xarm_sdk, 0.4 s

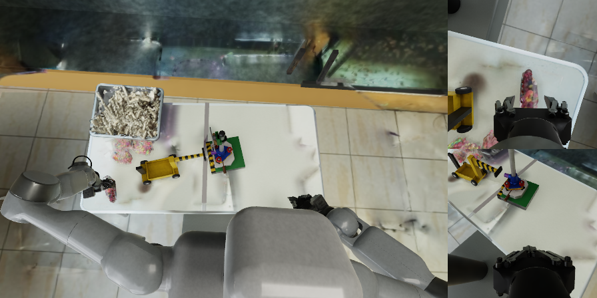R 251 -230 241, 36 34 -87, 68 -73 -1, 0. L 275 595 65, 0 0 -100, -31 95 0, 69. Camera 70 47 1388, 32 0 -95, 5 -100 1
right.set_servo_cartesian([250.9, -229.6, 240.6, -179.5, -29.6, 42.6])
right.set_gripper_position(0)
left.set_servo_cartesian([275.4, 595.5, 65.2, 179.8, 0.0, -161.9])
left.set_gripper_position(656)

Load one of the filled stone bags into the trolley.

right.set_servo_cartesian([250.8, -229.7, 240.4, -179.4, -29.5, 42.5])
left.set_servo_cartesian([275.2, 593.9, 51.5, 179.8, 0.1, -161.9])
left.set_gripper_position(660)
